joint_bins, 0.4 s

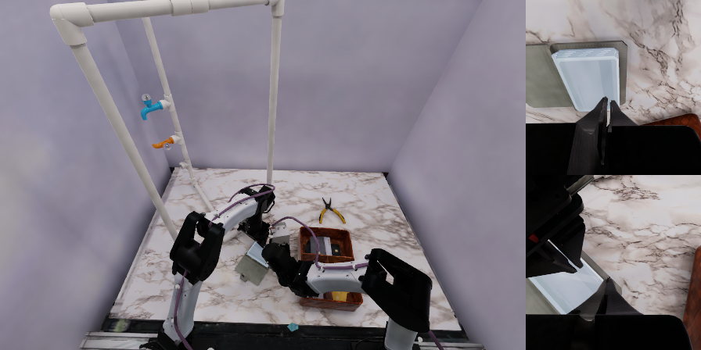R joints 60 107 52 19 41 24, 307 24 52, 87 18 -46, 21 -98 1, 0. L joints -30 120 95 -64 0 -86, 328 73 48, 1 1 -100, 82 -57 1, 0. Camera -85 68 834, 71 0 -71, 2 -100 1

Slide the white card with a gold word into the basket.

128 128 128 128 129 128 0 128 128 127 129 129 128 0
